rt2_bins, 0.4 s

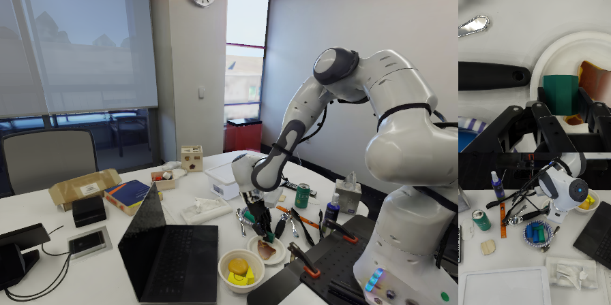R 392 -19 40, -40 -19 -90, -43 90 0, 38. Camera -69 565 673, 73 -58 -36, -61 -79 3

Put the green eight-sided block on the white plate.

0 129 129 128 128 128 128 114
